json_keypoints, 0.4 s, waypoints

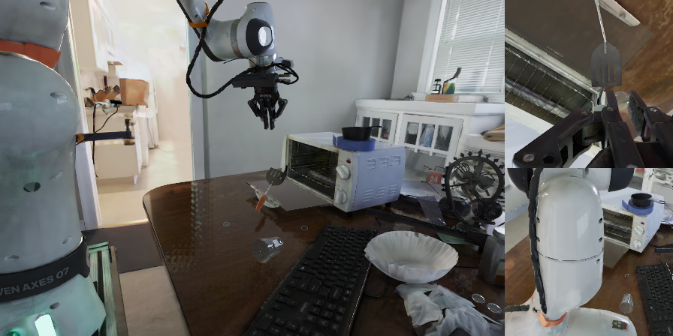R 588 308 254, 22 11 -97, -51 86 -2, 18. Camera 90 -432 354, 49 83 -27, 86 -50 1
{"arm": {"points": [562.2, 294.7, 370.6, 598.0, 291.5, 254.5, 578.7, 324.3, 253.9]}}

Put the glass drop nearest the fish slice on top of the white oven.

{"arm": {"points": [693.7, 295.1, 374.9, 732.6, 300.3, 261.0, 724.6, 318.7, 260.9]}}
